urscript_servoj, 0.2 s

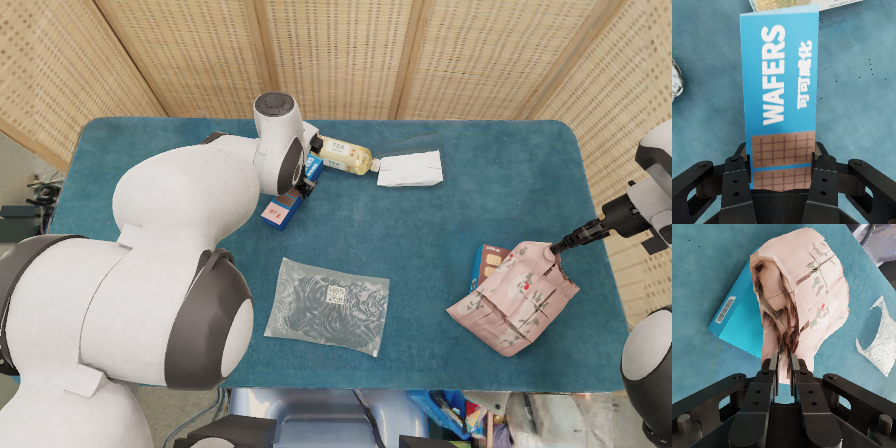R joints -12 35 -18 -96 29 94 65, 520 -423 137, -28 53 -80, -38 70 60, 9. L joints -9 39 3 -104 -3 142 -25, 644 177 34, 0 0 -100, -41 -91 0, 41. Camera 232 23 871, 36 4 -93, 11 -99 0
servoj([-0.2173, 0.6095, -0.3122, -1.6670, 0.5042, 1.6479, 1.1393]) # right
rq_move(227) # right
servoj([-0.1650, 0.6731, 0.0505, -1.8140, -0.0550, 2.4869, -0.4427]) # left
rq_move(131) # left

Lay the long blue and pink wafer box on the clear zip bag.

servoj([-0.2578, 0.7256, -0.3019, -1.5354, 0.4917, 1.6138, 1.1053]) # right
rq_move(255) # right
servoj([-0.1648, 0.6733, 0.0510, -1.8149, -0.0542, 2.4808, -0.4429]) # left
rq_move(250) # left
